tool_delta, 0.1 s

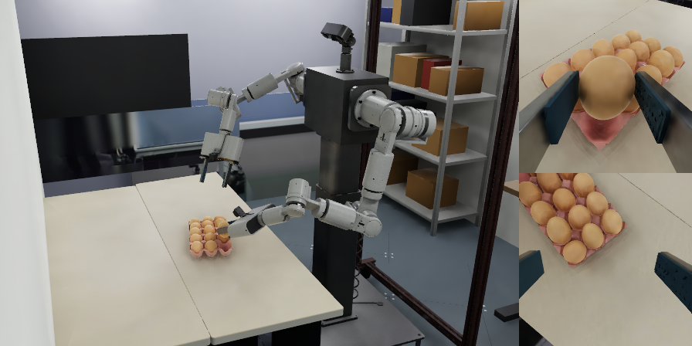R -174 695 1811, -23 88 -41, -87 1 50, 94. L -115 767 1563, -70 45 56, 58 -9 81, 44. Camera 870, 0 34 94, 100 0 0

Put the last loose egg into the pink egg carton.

R497499502501500500501 L504497499501501501498
